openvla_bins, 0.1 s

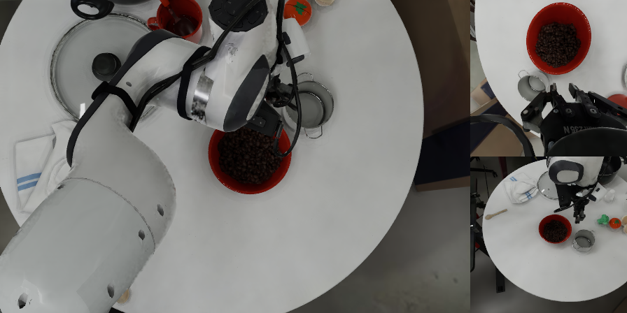R 47 -116 902, 13 19 97, -92 -35 19, 34. Camera 979, 1 -12 -99

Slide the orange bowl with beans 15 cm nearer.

118 133 129 126 134 126 103
